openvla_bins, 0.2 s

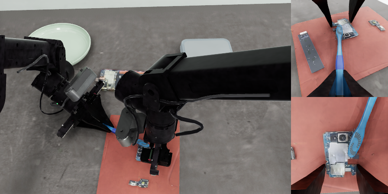R 32 125 668, 0 64 77, 20 -76 62, 42. L -90 71 706, 78 62 14, -46 70 -54, 9. Camera 612, 0 -63 -78

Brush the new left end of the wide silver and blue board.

128 128 128 128 128 128 108 125 141 117 130 127 129 0
